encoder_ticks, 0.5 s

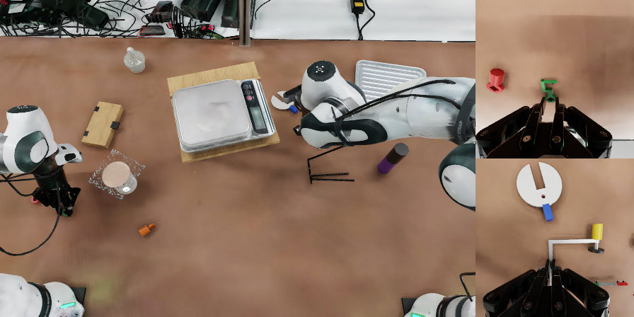R joints 24 38 6 -104 -17 140 15, 567 -224 14, 5 -11 -99, 47 -88 12, 8. L joints 4 11 -1 -151 3 133 1, 273 550 17, -50 -1 -86, 2 -100 0, 25. Camera 3 0 1023, 42 2 -91, 3 -100 -1
2325,2482,2111,868,1856,3644,2213,8,2096,2176,2040,329,2080,3556,2054,25

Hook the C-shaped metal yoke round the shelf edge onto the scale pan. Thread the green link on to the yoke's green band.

2313,2440,2126,858,1868,3608,2199,0,2096,2138,2039,326,2077,3522,2056,0
